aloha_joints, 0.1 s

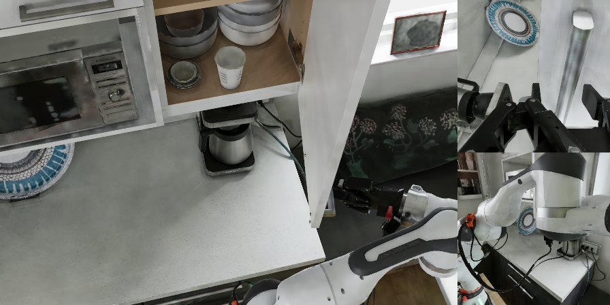R joints -54 26 -37 -61 98 38 -7, 352 -392 531, 56 81 -19, 5 19 98, 50. Camera -223 -19 1735, 51 -11 -85, -20 -98 0
[-0.936, 0.462, -0.647, -1.072, 1.704, 0.668, -0.123, 0.57]

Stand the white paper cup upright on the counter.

[-0.923, 0.447, -0.648, -1.081, 1.699, 0.672, -0.126, 0.57]
